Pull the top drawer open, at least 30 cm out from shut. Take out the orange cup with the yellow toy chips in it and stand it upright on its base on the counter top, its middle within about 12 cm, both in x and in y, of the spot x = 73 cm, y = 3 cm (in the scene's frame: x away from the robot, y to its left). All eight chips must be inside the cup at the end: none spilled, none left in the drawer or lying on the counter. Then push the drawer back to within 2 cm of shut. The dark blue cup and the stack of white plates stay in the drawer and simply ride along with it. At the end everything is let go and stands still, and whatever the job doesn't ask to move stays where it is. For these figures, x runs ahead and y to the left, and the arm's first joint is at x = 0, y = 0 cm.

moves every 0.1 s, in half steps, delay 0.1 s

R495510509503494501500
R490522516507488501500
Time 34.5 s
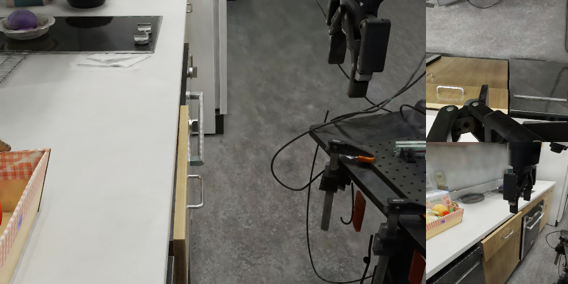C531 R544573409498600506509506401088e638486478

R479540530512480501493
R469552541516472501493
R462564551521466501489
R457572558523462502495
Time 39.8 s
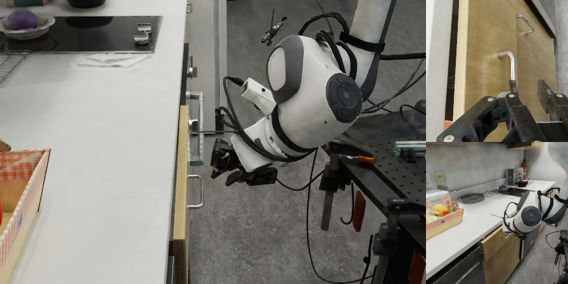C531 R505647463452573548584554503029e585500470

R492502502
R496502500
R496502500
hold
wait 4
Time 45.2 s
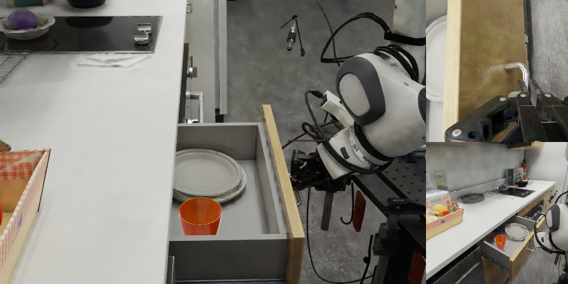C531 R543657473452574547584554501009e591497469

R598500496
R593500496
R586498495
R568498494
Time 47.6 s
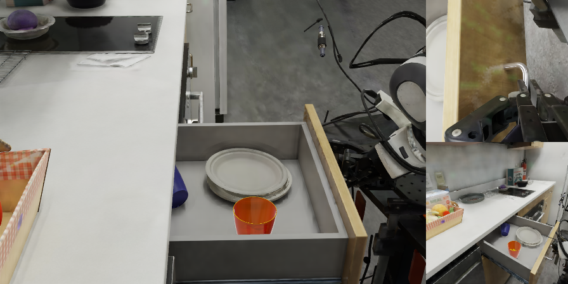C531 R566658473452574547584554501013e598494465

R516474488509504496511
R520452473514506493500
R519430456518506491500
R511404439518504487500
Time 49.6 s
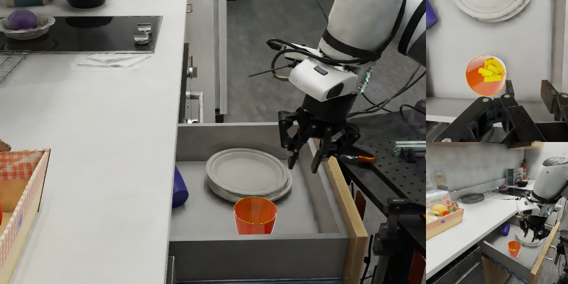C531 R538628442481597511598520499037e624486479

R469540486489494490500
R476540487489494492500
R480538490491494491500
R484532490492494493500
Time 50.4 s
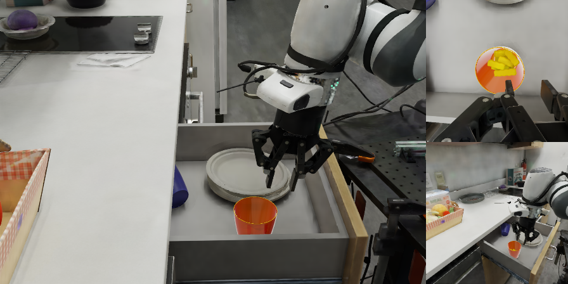C531 R530636440485599501599515500037e610488474

R503522496497496495500
R503522496500496496500
R501516497
R502510499
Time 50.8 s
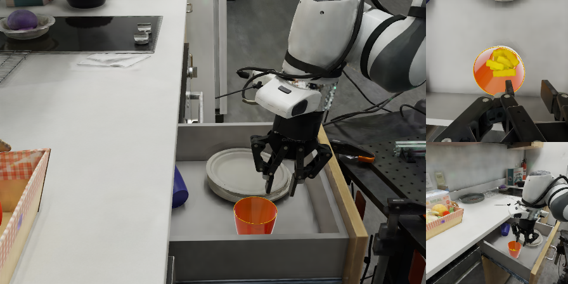C531 R530638440485599500599515500037e608489473

R502506499
R504502498
R504502500
R504502500
R504502500
R504502500
R504502500
R504502500
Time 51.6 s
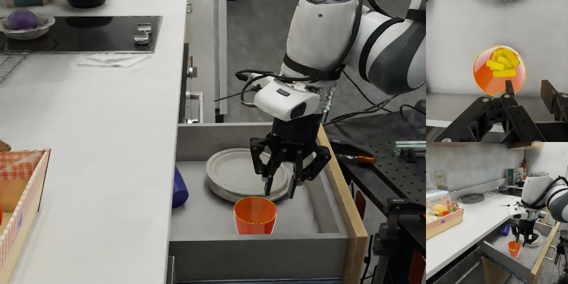C531 R530639439486599500599514501037e607489473

R504502500
R504502500
R504500498
R504500498
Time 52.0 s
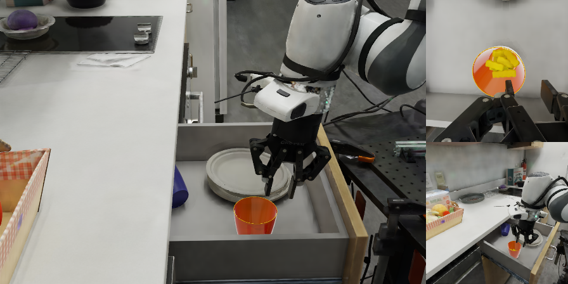C531 R530639440486599500599514502037e607490472

hold
hold
hold
hold
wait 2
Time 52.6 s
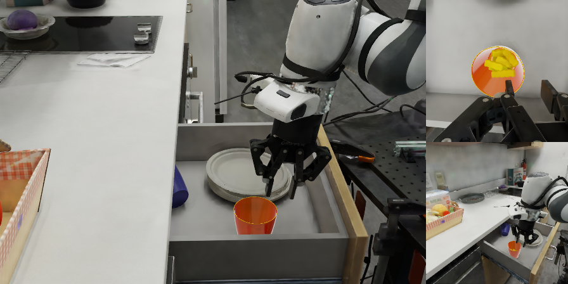C531 R530639439487599500599513502037e606490472

hold
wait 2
R502518504
R501538506
R498560505
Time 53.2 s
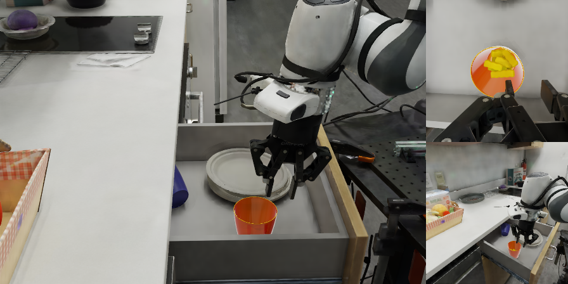C531 R531640440487599501599513502037e606490472

R492574502
R488572499
R487564495
R486548493
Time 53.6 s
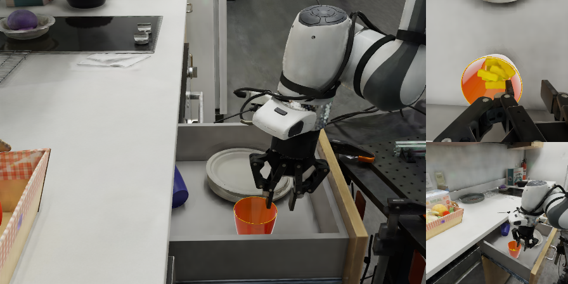C531 R531648441489599501599511502037e599493469

R487534491
R489522492
R491514491
R494508492495500504463
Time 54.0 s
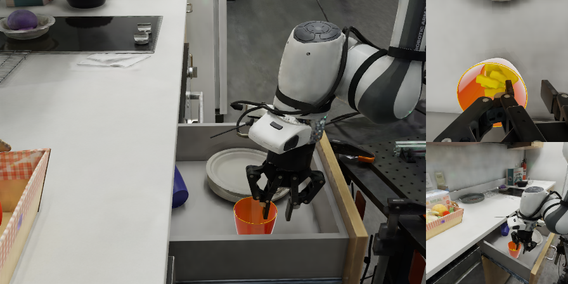C531 R530653441489599501599511502037e594496466

R497504493495502504463
R497502493497502504466
R497502493497502504475
R497502493497500504485
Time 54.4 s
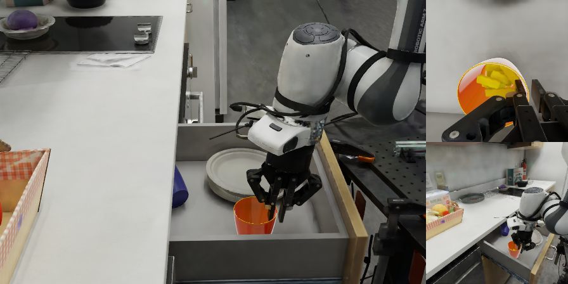C531 R529654441489599501599511502010e593496466

R497502495497500504494
R499504494497500504495
R499504494497500504495
R499504494
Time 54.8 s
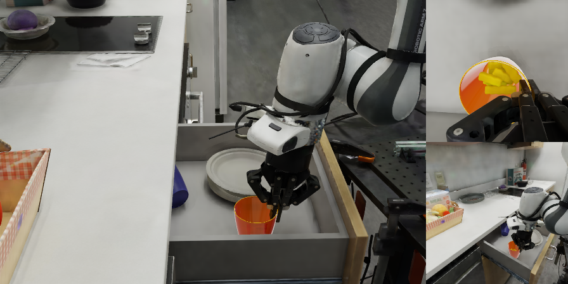C531 R529654441489599501599511502005e593496466

R499504494
R499504494
R500504496
R502488499
R503474501
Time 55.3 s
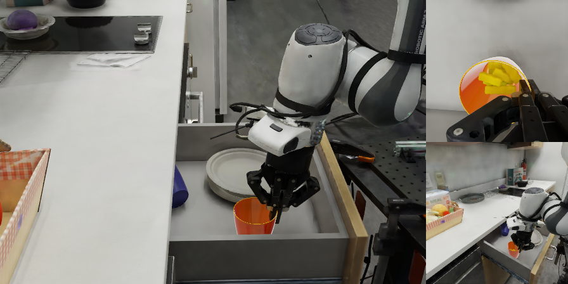C531 R529654440487599500599513502005e593496466

R504444503
R503416501
R501382502
R501360502
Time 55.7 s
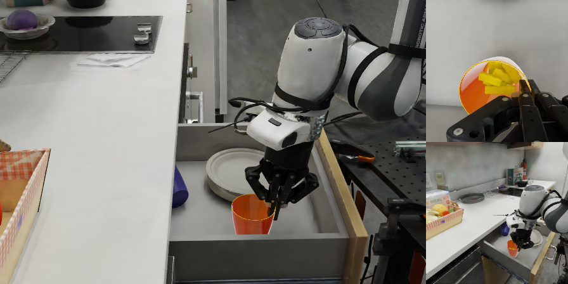C531 R528650439486599500599514501005e596495468

R496346495
R491340491
R487342486
R481346483
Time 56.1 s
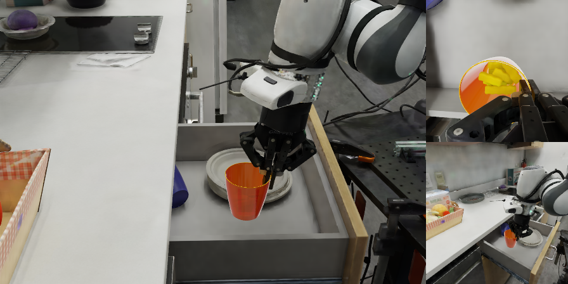C531 R524631438486599501599514500005e610489474

R483362482
R486376480
R493402481497496495495
R500424482497496495495
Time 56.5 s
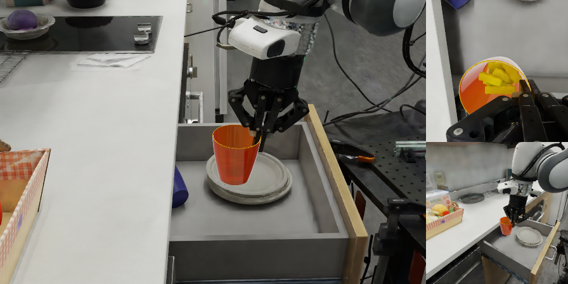C531 R519612436484599501599516500005e620486478

R508450485497496495495
R515470489497496495495
R517482490497496493495
R520486491497496493495
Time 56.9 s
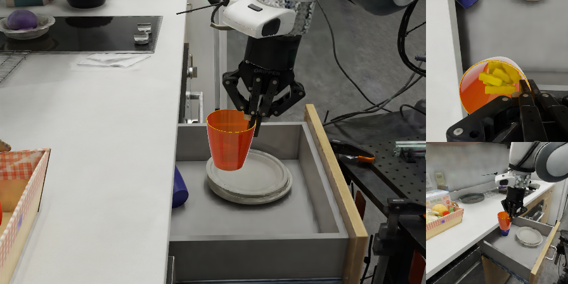C531 R517606435484599501599516500005e622486479

R518484491497496493495
R518484491497496495495
R517484490497496495495
R517484490497496495495
R517484490497496495495
R515484490497496495495
R516484492497496495495
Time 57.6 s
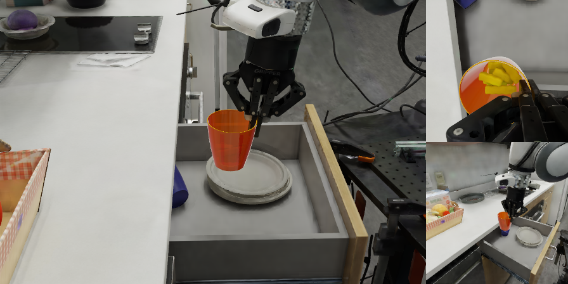C531 R517606435485599501599515500005e622486479

R514484493497496495495
R513486494
R513488494
R511488495
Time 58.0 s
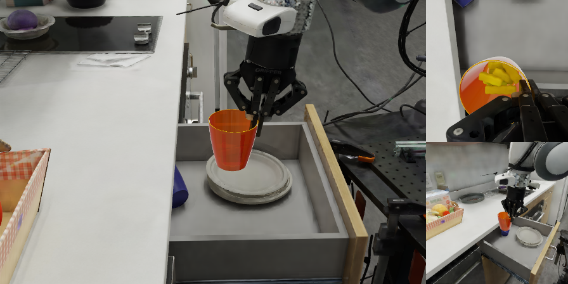C531 R518605435486599501599514500005e622486479

R511488495
R511488495
R511488495
R511490495
R509490496
R508492498
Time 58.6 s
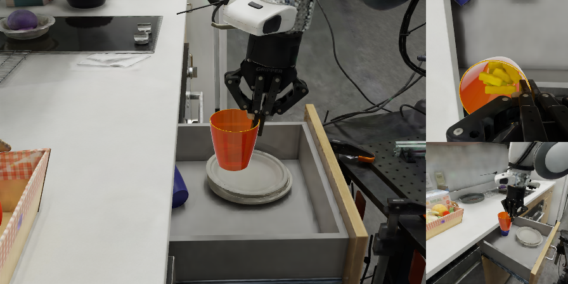C531 R518605434487599500599513501005e623486479

R506496499
R504496500
R504498500
R504498500
R486498498
R468496493
R439498489
